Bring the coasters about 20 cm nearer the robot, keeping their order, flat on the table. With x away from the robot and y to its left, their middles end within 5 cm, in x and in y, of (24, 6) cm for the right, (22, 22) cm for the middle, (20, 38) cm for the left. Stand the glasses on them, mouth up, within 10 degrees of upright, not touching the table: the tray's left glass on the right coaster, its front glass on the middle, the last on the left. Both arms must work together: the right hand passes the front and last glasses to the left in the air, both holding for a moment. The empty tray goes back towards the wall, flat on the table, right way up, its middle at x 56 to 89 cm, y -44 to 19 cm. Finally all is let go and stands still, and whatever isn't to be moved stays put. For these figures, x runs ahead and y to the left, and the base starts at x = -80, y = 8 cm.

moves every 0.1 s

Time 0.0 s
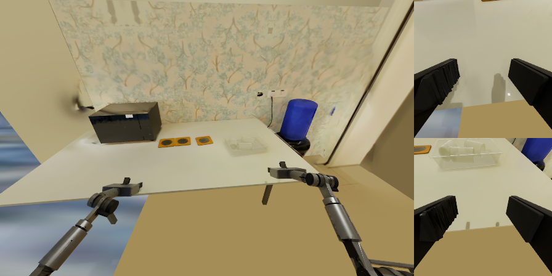C530 R604650411502559581600498499072e606625281 L390667402500561579600502498072e386628272 E500530

L517499505500502499500e502499506 B500500501
R497498501 L560495517500508497500e508498520
R497498501 L601489525500514497500e514494535
R498499501 L617484524501516498500e518491541
R498498501 L601484516502514500500e517490537
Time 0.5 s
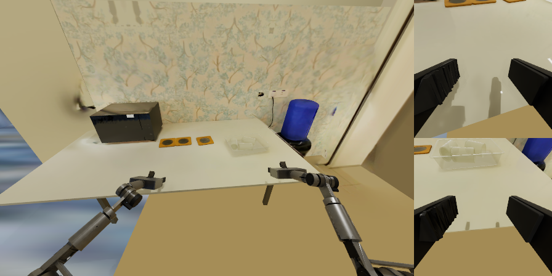C530 R604650411502559581600498498072e606625281 L429663410516561578598499480072e391625284 E500530

R498498501 L564488508502509501500e512492524
R498498501 L528494503501504501500e505497510
R498499501 L507498500
R498499501 L502498499
L502499499
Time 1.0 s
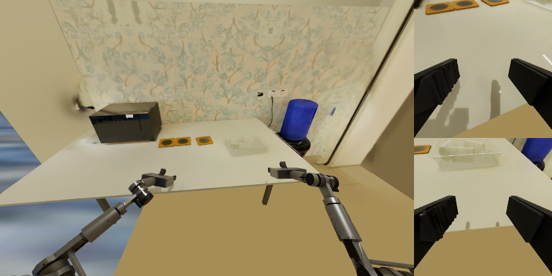C530 R604650411502559581600498498072e606624281 L440661412520561577597500475072e394623290 E500530

L503499499
L503499499
L503499499
L503499499
L502499499
L503499499
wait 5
R488503501499499501500e497500502
R457510505498497504500e488498508
R418516508497493506500e477496515
R384519506496490507500e467493522
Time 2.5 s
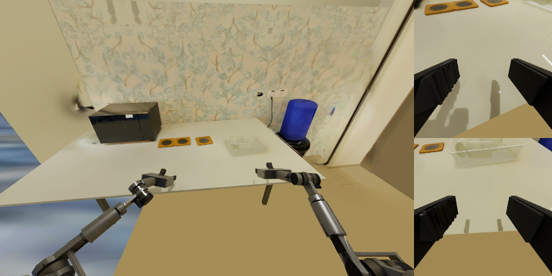C530 R579655414493561579600505505072e599623286 L441661411520560577597500475072e394623290 E500530

R367517500496488506500e461489525
R359514491497486503500e457484527
R365509483499487500500e456481526
R385504480501488497500e459479523
R408500482504489495500e463478519
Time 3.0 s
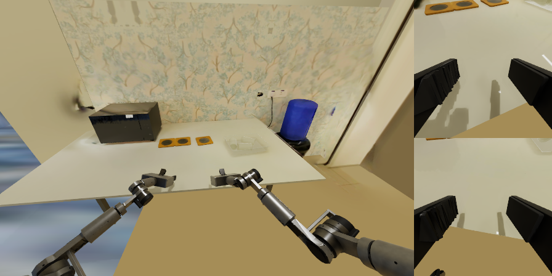C530 R512662408475563573596508527072e578615298 L441661411520560577597500475072e394623289 E500530

R430497486505491495500e468480515
R453496491505494495500e476483511
R474497496504497497500e486489506
R490498499e494495502
hold
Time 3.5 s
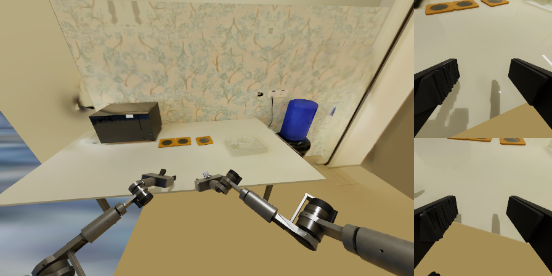C530 R494661405473561575594500534072e569609303 L441661411520560577597500475072e394623290 E500530

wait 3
B505499501
B510498501
B515498501
B518497502
B518496502
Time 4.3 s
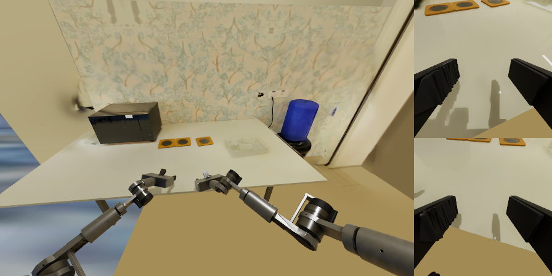C530 R493661406472560574594500535072e570608304 L440661411519560577597500476072e394623289 E500530

B518496502
B518496502
B519496502
B519496502
B519496502
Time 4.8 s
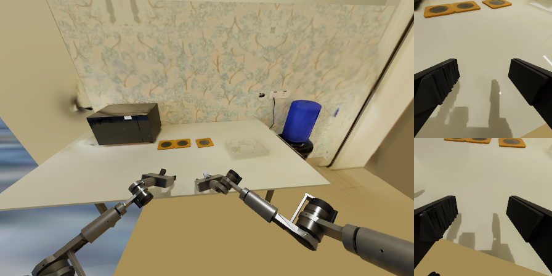C530 R492664404472560575594500534072e568611302 L439664410520560577597500475072e392626288 E500530

B519496502
B518497502
B518497502
B518497502
B519496502
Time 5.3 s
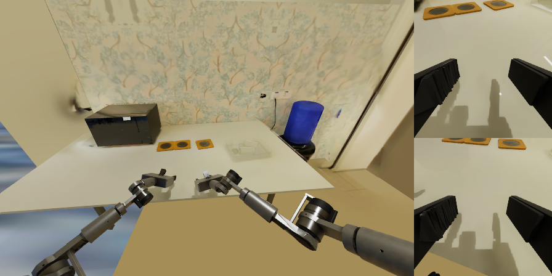C530 R493663404472560575594500535072e569610302 L439663409519560577597500476072e394625287 E500530

B519496502
B519496502
B519496502
B518496502
B518496502
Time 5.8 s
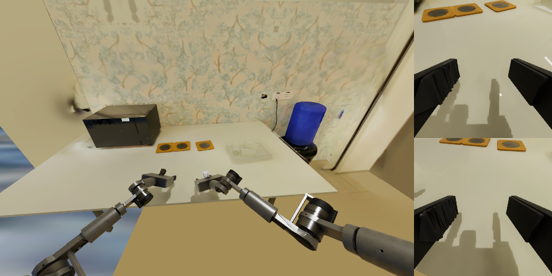C530 R495661407472560574594500535072e572608305 L441660412519560577597500476072e396623290 E500530

B518496502
B519496502
B519496502
B519496502
B519496502
